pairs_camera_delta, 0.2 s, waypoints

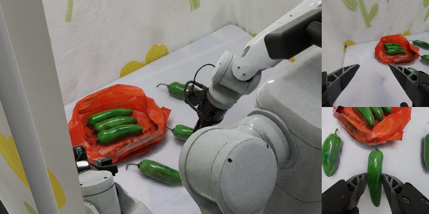R 103 76 1317, -32 61 73, 32 -65 69, 34. L -193 141 1113, -30 -14 94, 93 -24 26, 79. Camera 1035, 0 -70 -71

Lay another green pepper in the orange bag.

R: position x=-21 y=-31 z=-35 rotation rx=+1.3 ry=-7.4 rz=-1.4 grip=-14
